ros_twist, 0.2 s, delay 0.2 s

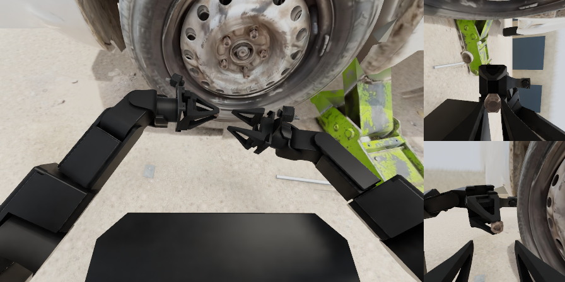R 501 -31 377, 25 93 26, 96 -26 0, 49. L 515 23 392, 12 -96 -24, -7 -25 97, 19. Base. Camera 220 25 761, 50 0 -87, 0 -100 0

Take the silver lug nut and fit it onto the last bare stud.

right_twist: {linear: {x: 0.013, y: 0.032, z: 0.003}, angular: {x: -0.02, y: 0.01, z: -0.01}}
right_gripper: {position: 0.050}
left_twist: {linear: {x: 0.000, y: 0.000, z: 0.000}, angular: {x: 0.00, y: 0.00, z: 0.00}}
left_gripper: {position: 0.006}
cmd_vel: {linear: {x: 0.000, y: 0.000}, angular: {z: 0.00}}
